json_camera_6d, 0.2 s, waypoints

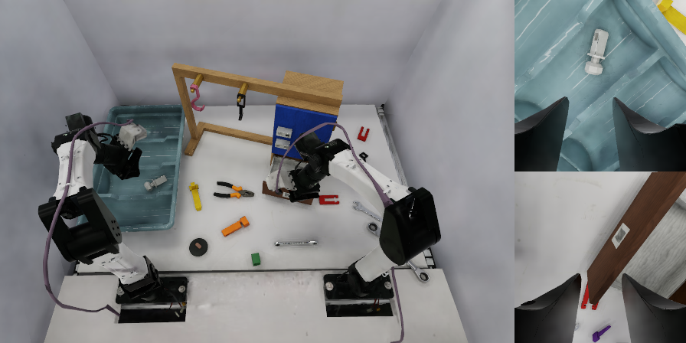R 133 67 927, -39 49 78, -30 -87 40, 44. L -394 -10 923, 34 6 94, 77 56 -31, 48. Camera 942, 1 -53 -85
{"right": {"position": [0.133, 0.067, 0.927], "rotation": [-0.874, 0.079, -0.480, -0.296, -0.870, 0.395], "gripper": 0.044}, "left": {"position": [-0.394, -0.010, 0.923], "rotation": [0.544, -0.826, -0.147, 0.766, 0.560, -0.314], "gripper": 0.048}}

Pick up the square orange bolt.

{"right": {"position": [0.087, 0.065, 0.918], "rotation": [-0.908, 0.169, -0.383, -0.329, -0.855, 0.400], "gripper": 0.052}, "left": {"position": [-0.394, -0.010, 0.922], "rotation": [0.540, -0.829, -0.143, 0.767, 0.555, -0.321], "gripper": 0.049}}
